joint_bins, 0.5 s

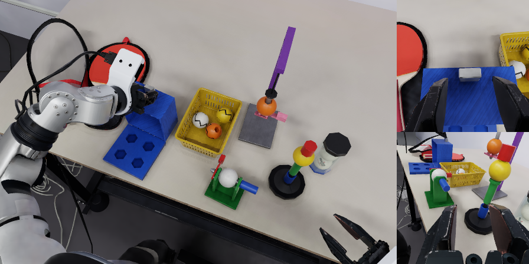R joints -12 -70 26 32 69 -30 75, 279 -216 133, 45 89 -11, 89 -43 16, 31. L joints -52 62 -20 7 -102 65 43, 380 214 145, 75 -2 -66, -3 -100 0, 44. Camera 74 -59 687, 43 21 -88, 44 -90 0

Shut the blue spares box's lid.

128 128 128 128 128 128 128 95 129 113 138 138 155 136 115 132
